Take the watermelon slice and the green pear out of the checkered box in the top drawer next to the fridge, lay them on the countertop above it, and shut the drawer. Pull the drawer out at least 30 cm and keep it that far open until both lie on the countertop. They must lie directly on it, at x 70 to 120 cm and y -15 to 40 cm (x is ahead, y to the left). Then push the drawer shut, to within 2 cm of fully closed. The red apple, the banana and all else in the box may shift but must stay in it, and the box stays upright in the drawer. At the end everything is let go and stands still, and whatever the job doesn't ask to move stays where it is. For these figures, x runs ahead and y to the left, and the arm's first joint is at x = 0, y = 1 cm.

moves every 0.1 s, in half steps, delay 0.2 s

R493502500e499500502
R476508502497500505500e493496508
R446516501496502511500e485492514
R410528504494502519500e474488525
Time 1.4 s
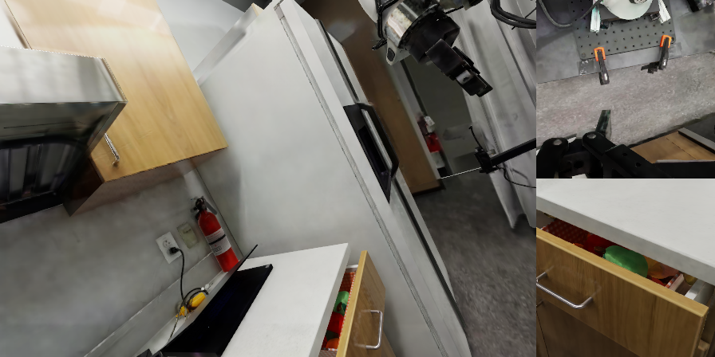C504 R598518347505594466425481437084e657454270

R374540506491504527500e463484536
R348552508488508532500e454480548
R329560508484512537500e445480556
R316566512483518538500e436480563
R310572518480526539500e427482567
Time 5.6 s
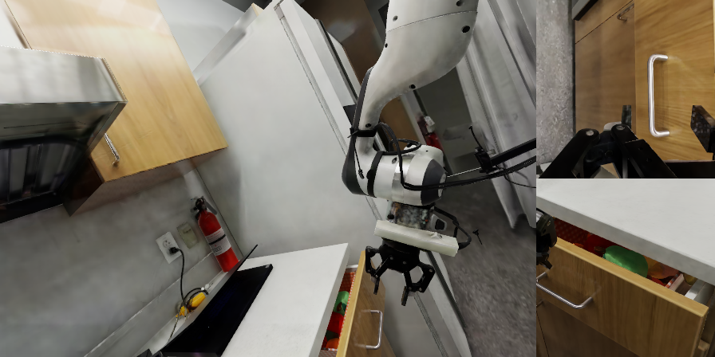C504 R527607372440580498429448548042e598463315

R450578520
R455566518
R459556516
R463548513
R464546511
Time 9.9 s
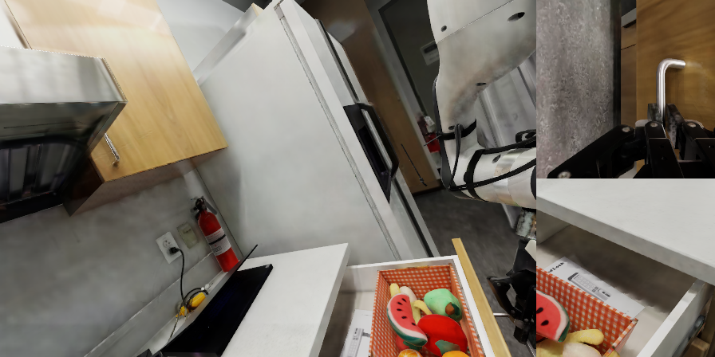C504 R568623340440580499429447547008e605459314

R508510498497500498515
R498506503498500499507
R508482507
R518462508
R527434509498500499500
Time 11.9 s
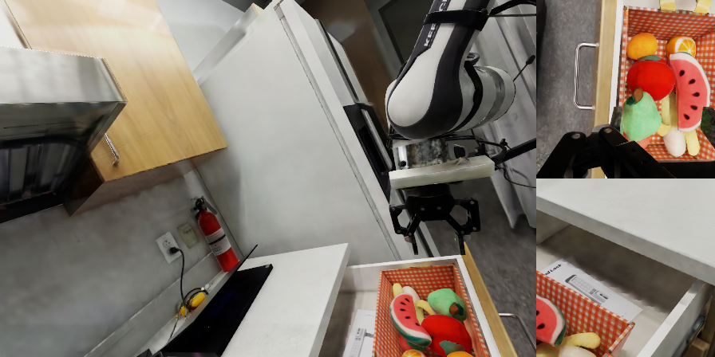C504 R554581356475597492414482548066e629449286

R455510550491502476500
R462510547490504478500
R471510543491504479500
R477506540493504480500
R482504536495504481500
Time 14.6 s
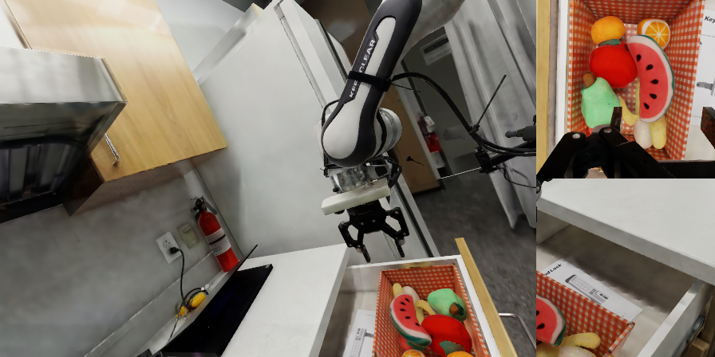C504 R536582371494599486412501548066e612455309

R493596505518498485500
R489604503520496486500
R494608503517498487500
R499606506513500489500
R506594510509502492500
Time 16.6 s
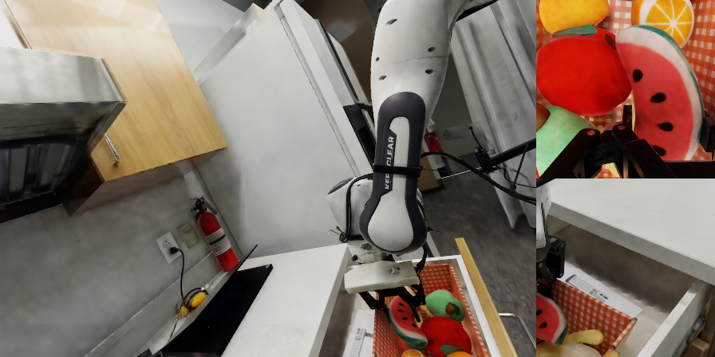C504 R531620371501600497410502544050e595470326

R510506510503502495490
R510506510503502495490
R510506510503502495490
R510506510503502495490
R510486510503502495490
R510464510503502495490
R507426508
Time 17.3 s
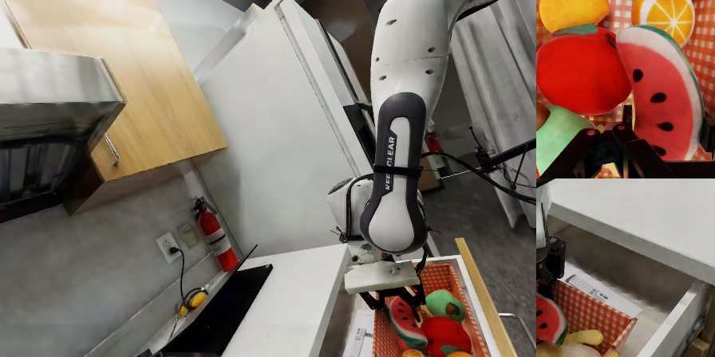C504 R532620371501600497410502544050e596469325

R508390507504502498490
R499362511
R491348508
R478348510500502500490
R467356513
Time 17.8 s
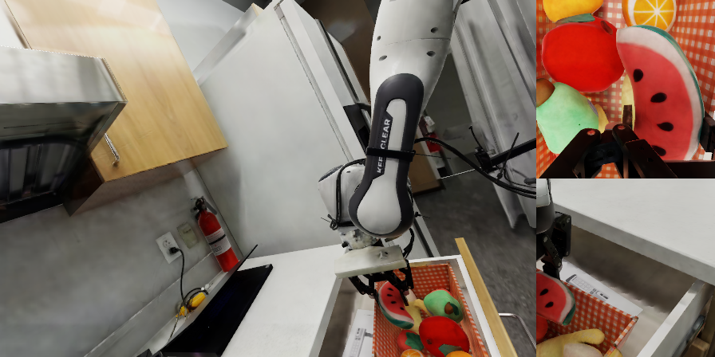C504 R530609375501600500410501544050e599466322

R461366517496502502490
R456372521
R471412511
R484448500493498500490
R499480490494498499490
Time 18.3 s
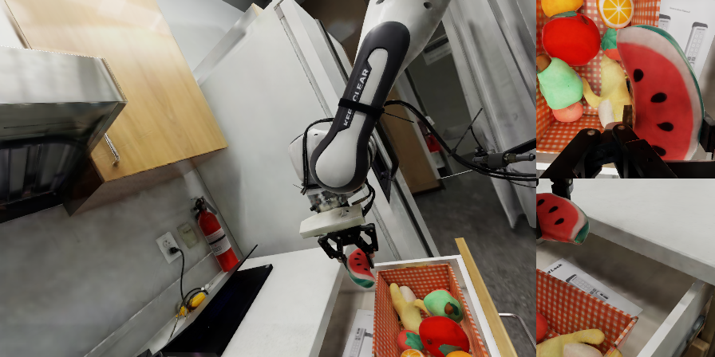C504 R522584381500600503411499546050e604460315

R506494485494498499490
R507498483494496499490
R507498483494496499490
R507498483494496499490
R507498483494496499490
R507498483494498499490
R505496487494498499490
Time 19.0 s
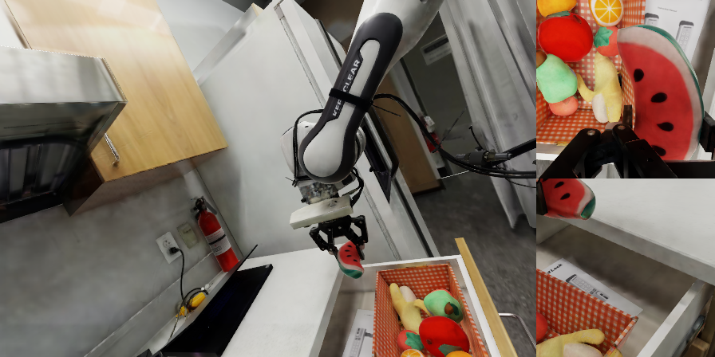C504 R520579382500600502411499546050e604459314

R505496491
R506494494
R503494495
R502494497
R502494497
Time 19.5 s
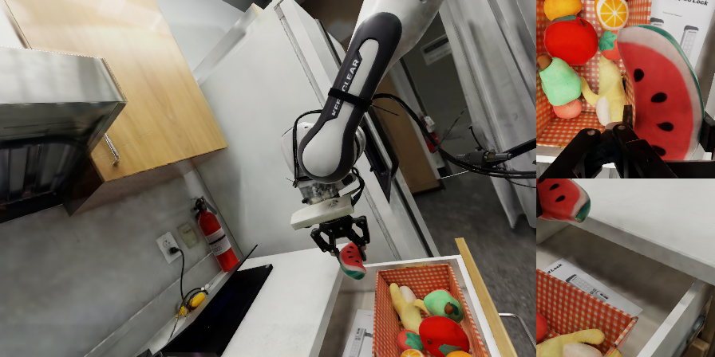C504 R521580380500600500411500546050e604459314

R502494497
R502494497
R502494497
R504494498
R503494499
R503494499
R503494499
R503494499
R479496504
R456496509501500503490
R427498516502500504490
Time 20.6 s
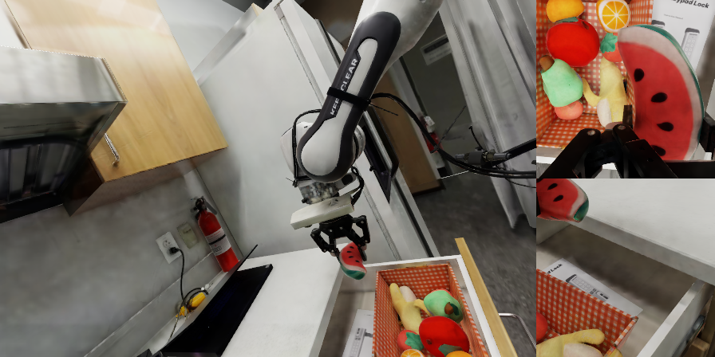C504 R521579380500600500411500545050e604460314

R407506521502502504490
R397514524502502504490
R392520528502504504490
R390522531503506502490
R389522533503506502490
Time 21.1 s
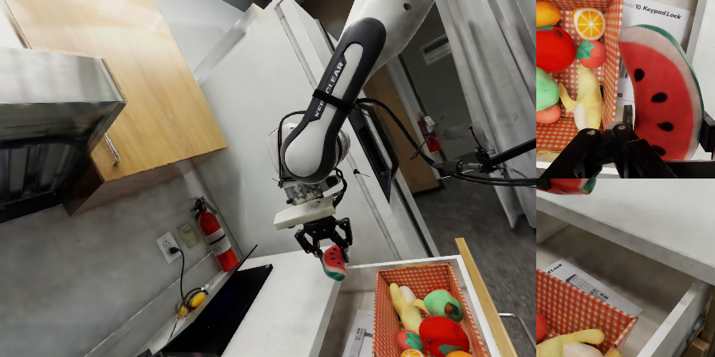C504 R507577381496600501410496543050e599463317

R417520528504506500490
R418520531505506499490
R417520533505506499490
R405518538507506500490
R426520533507506500490
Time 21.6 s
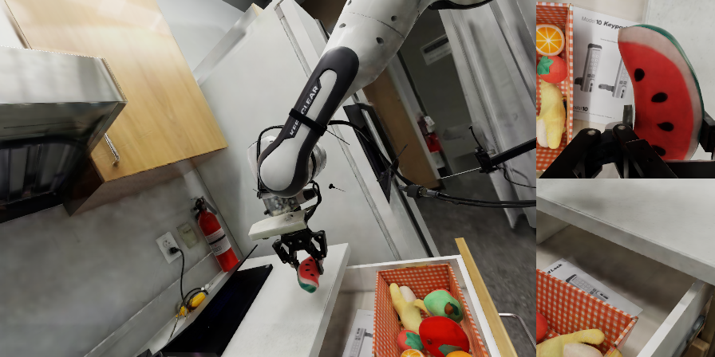C504 R491577384493600500410494543049e591471322

R422530536508506498490
R419538537508506498490
R429538535508506498490
R434552534506506497490
R444562533507508495490
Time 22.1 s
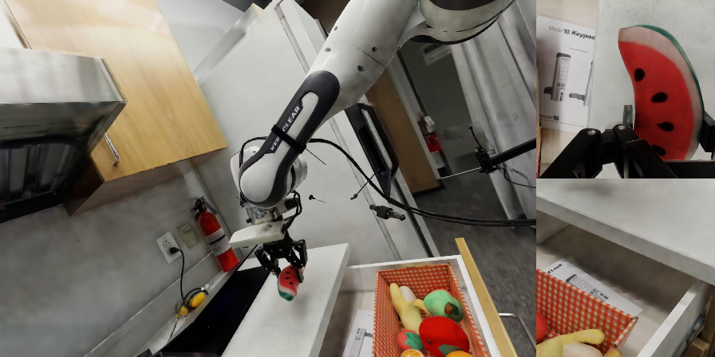C504 R479578386490600500410491543049e584479326

R460564530507508495490
R471564527507508495490
R483548522507506495523
R490532522509506496523
R495520520509506496523
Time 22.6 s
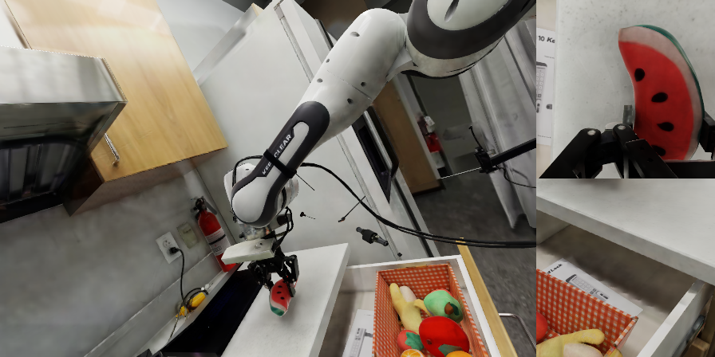C504 R471587388490600499410492543049e577489329

R496514519509506496516
R499514518510506494507
R500516516510506494500
R501518514508506493500
R502520513507506495500
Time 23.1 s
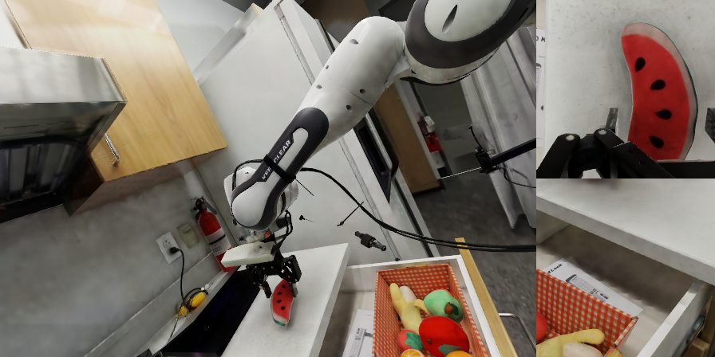C504 R470587388490599500410491543072e576490329

R503520515507506495500
R503520515507506495500
R503520515507506495500
R501520514507506495500
R505494512507506495500
R507468511507506495500
R542444503506508494500
R575426494505508491500
R604446488501508489500
R624476481499510490500
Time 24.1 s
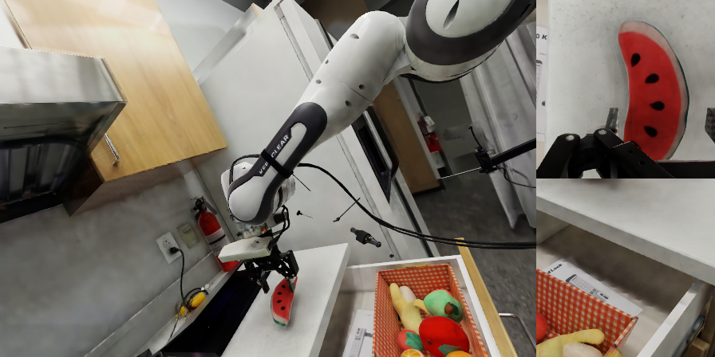C504 R471580389490600501410491543072e578487328

R631504476496510491500
R608520476497508494500
R602526478499506495500e547440467
R601528477498504496500e545442466
R608526476498504496500
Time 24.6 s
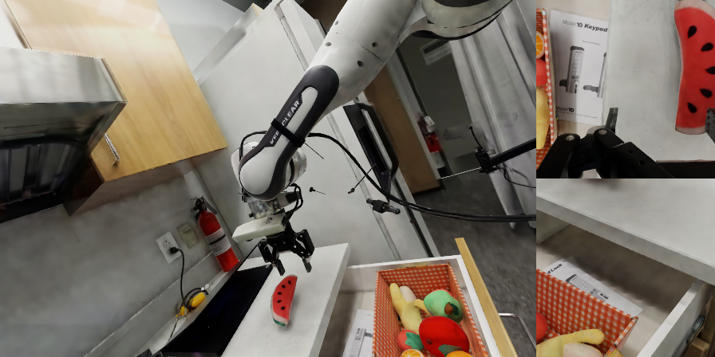C504 R488576387496600498412497547072e587475324

R589520482
R592518481501504498500
R595516478498504499500
R607520478
R590516484500504500500
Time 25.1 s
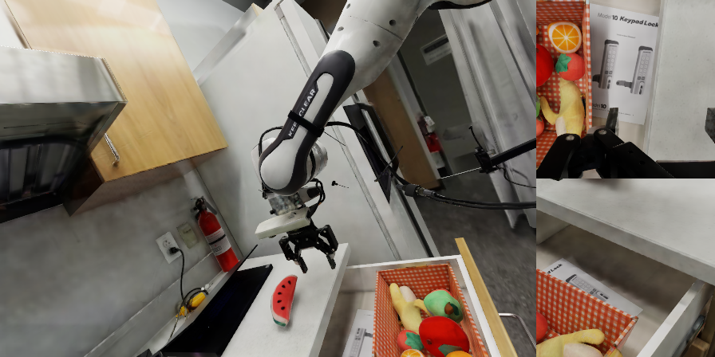C504 R501579384499600495412501548072e592469321

R592516484500504500500
R594516480498504499500
R602520478498504499500
R585516484
R588516483500502500500
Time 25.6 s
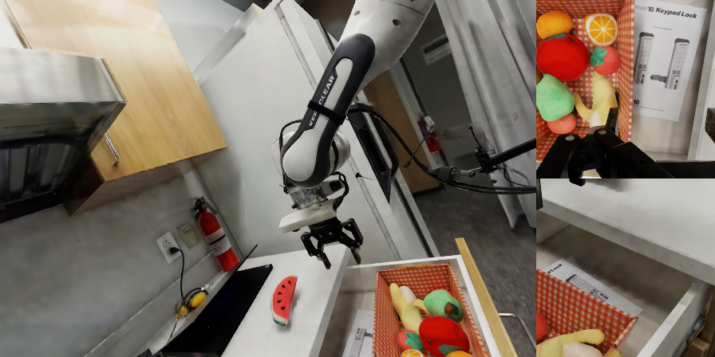C504 R516582381501600492413505549072e599463318

R591516483500502500500
R596518481498504499500
R582514485
R574512487
R564512488502502501500
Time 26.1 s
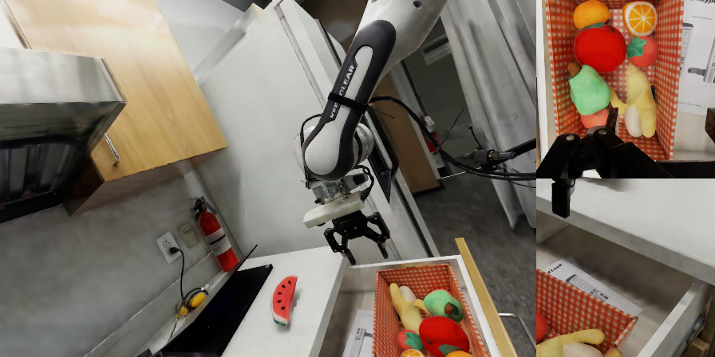C504 R531584378503599488414509550072e605459315

R559512490
R552510490503502499500
R544510495
R537508496
R533508498
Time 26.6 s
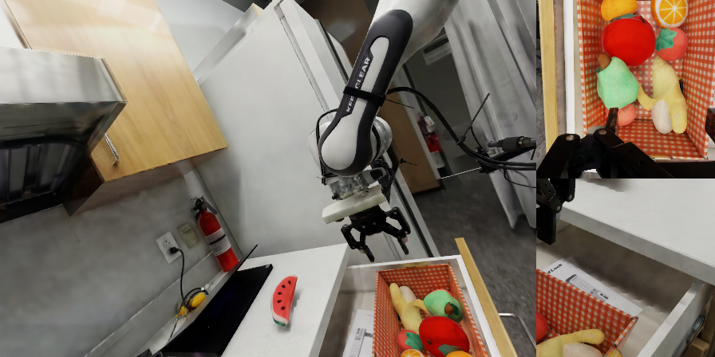C504 R541586375505599486415511551072e609457312

R532508500503502502500
R530506501
R530506501
R524506502
R517506503
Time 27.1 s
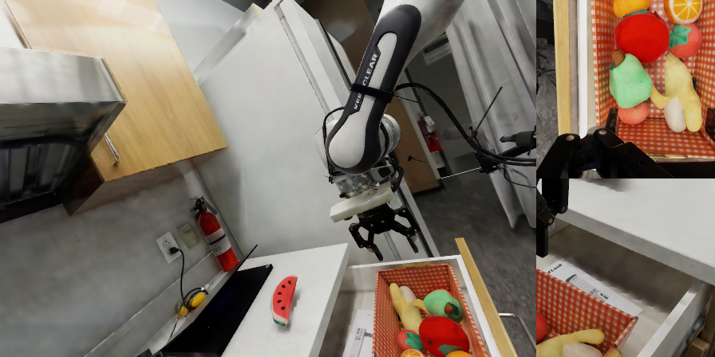C504 R546586374506599486415512551072e611456311

R512506502
R510504503
R509504505
R509504505
R509504505
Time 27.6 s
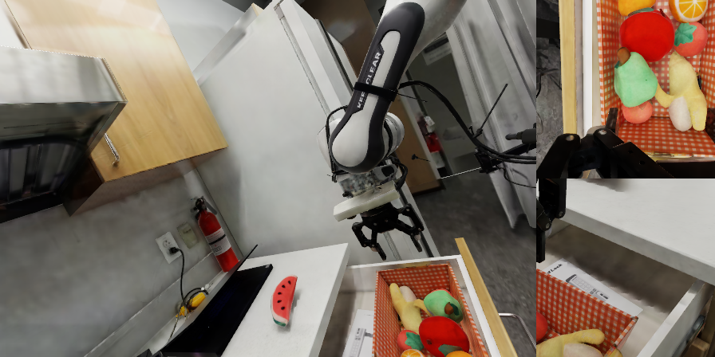C504 R547586374506599486415512551072e612456310

R509506505
R509506505
R509506505
R509504505
R508504507
R507504504
R505502503
R505502503
R505502503
R505502503
R505502503
R505502503
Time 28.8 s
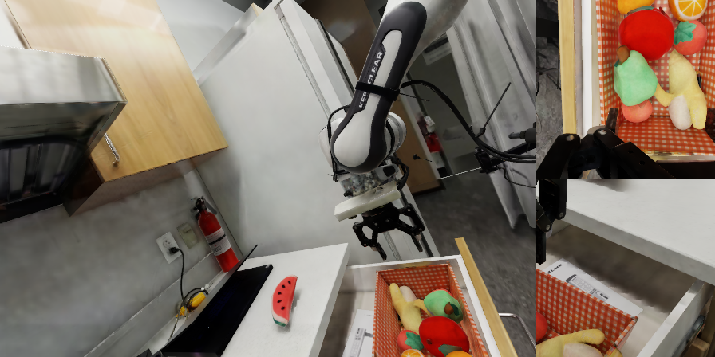C504 R547587374505599487415511552072e612455310

R504502500
hold
hold
hold
hold
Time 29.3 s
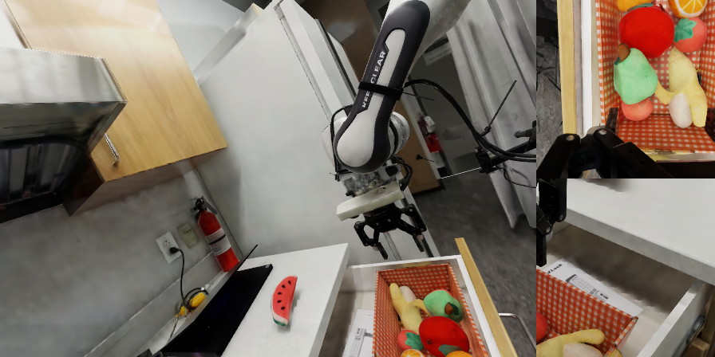C504 R548587375504599487415510552072e612455310

hold
R498522499498500492500
R499546497497498485500
R502576497498498476500
R501598498498498467500
R497604501498500464500
R495608504499500469500
R501608505500502477500
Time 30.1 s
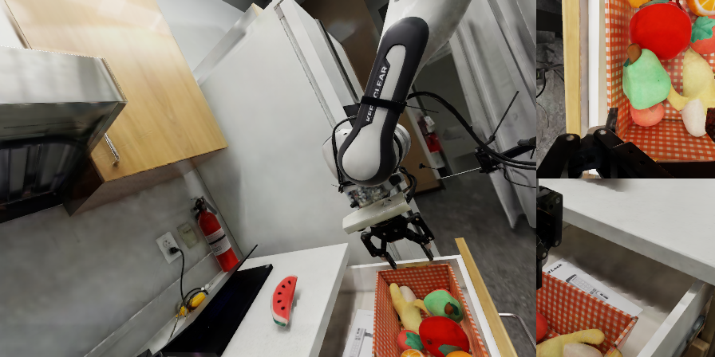C504 R550597372514598486415519550072e608458314

R507594508501502482500
R507582511502502488500
R507570511505502491500
R506562510507502492500
R505558507507502492500
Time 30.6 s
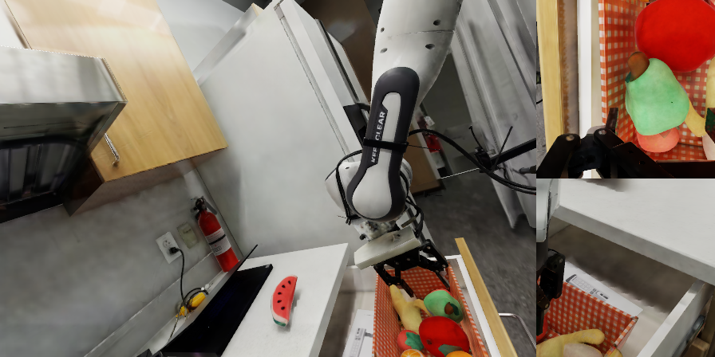C504 R552613370521596483417526549072e600465322

R507556504507502492500
R511558501507502492500
R509546500504500493500
R506536501504500493500
R505524503504500493500
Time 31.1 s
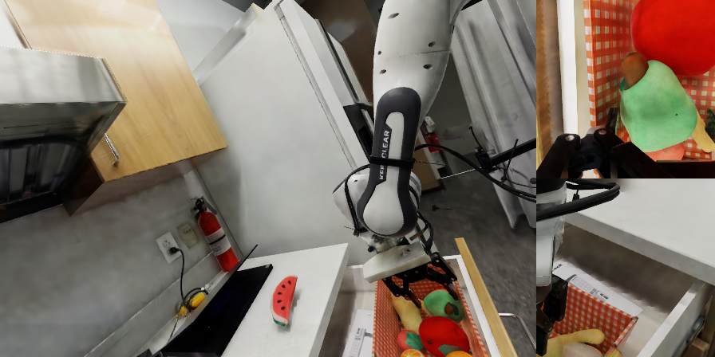C504 R553621370521596484417526549072e597468325

R504518505504500493500
R504514505504500493460
R504514505504500493460
R504514505504500493460
R501514505506500494460
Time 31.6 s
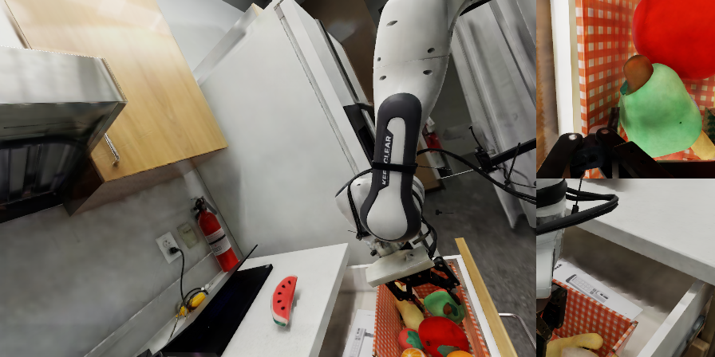C504 R554622370521596483417526549065e596469326

R501514505506500494460
R501514505504502493460
R500512504503502495460
R500510504503502495490
R500510504505502496490
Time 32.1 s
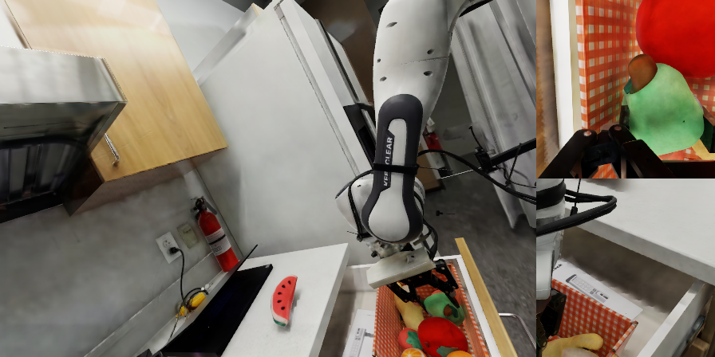C504 R554623370522596484417527549054e596469326

R499508506505502496490
R499508506505500496490
R495486509505500499490
R491464511506500501490
R478424518509502505490
R471390523511502509490
R452370532512502511490
R439364534511502513490
R423372539508502514490
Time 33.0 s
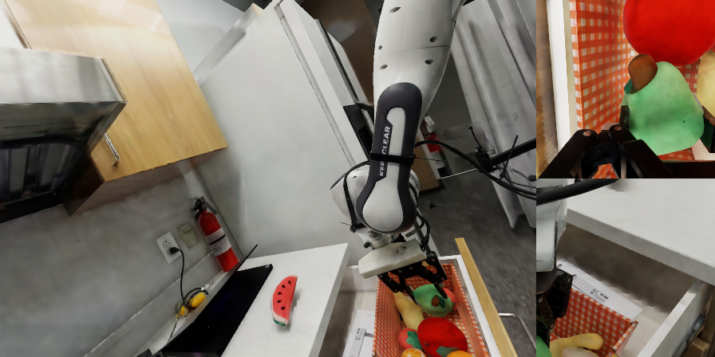C504 R550612375517598490416520551054e599466322

R411386543507502516490
R405396549505502515490
R401404552504500514490e485504494
R399408555504500514490e479508500
R397408556504498514490
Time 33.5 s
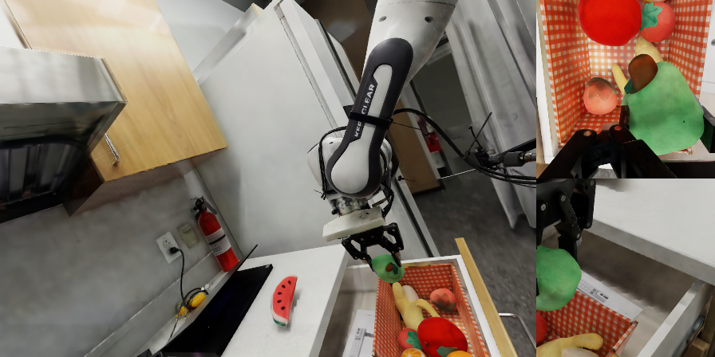C504 R535591384506600498415506553054e604461316

R424436540502498508490
R453466522
R476496509
R487510502494500499490
R490512501494500499490
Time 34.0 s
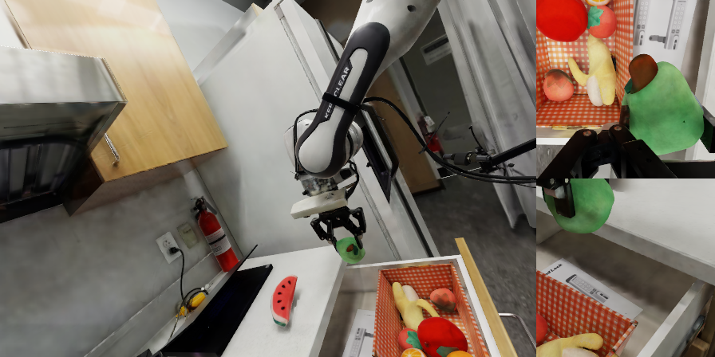C504 R523578391499600503415498552054e603461315

R490508501494500499490
R488504500
R488502500
R489504499
R489504499
R489504499
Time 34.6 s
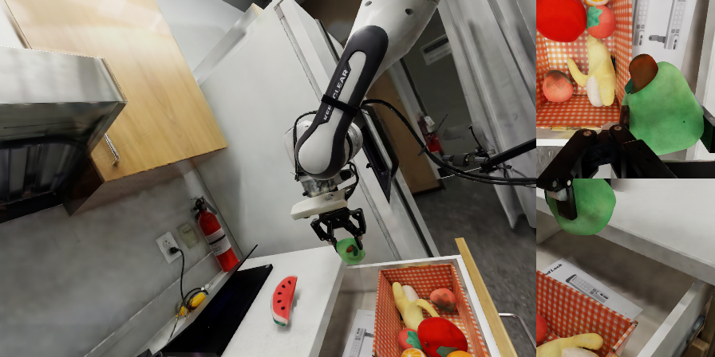C504 R523579392499600502415498553054e602461316

R491504500
R492502498
R494502499
R494502499
R494502499
R494502499
R494502499
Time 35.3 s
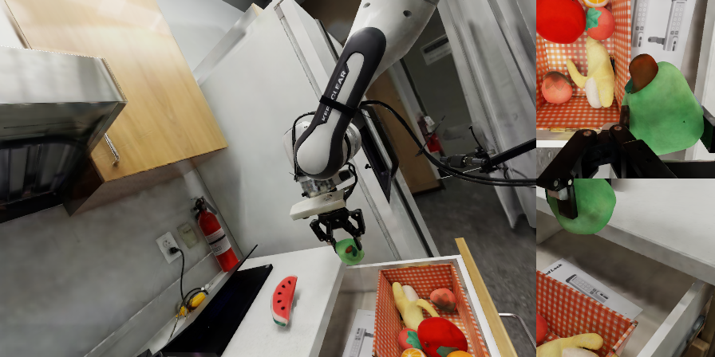C504 R523579392499600501415499553054e602461316

R496502500
hold
hold
hold
hold
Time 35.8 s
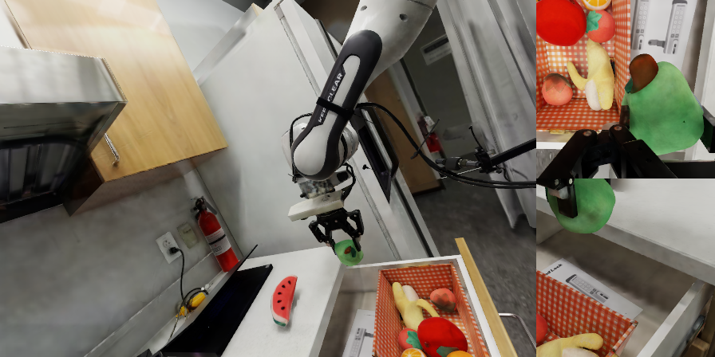C504 R522579391500600500415500552054e600462317

hold
R484498516502500504490
R465496533505500507490
R444496553507500511490
R431500569510500515490
R422504575511500518490
R419506581511500518490
R418506582511500518490
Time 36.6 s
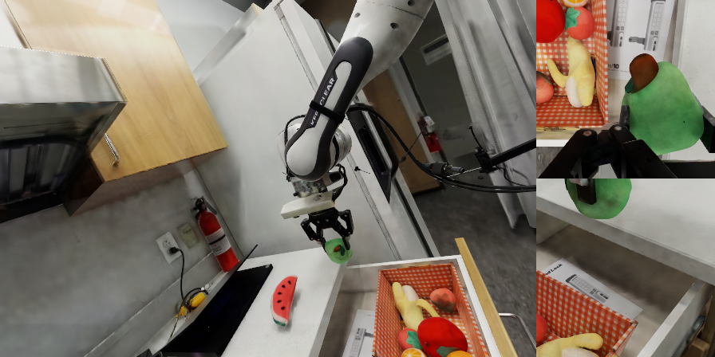C504 R514577398494600503415494552054e598465320

R419504585511500518490
R439504566508500514490
R439512566508500514490
R437518570508500514490
R441518563508500514490
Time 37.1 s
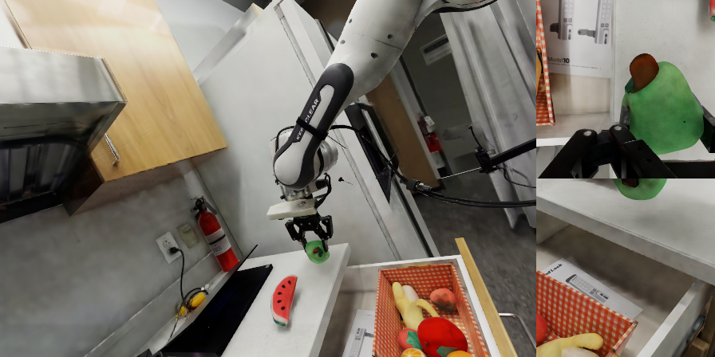C504 R502578410487599508416484551054e592473326

R447532557506502510490
R452546551505502507490
R463548541503502506490
R472548532501502505490
R482532524501502505530
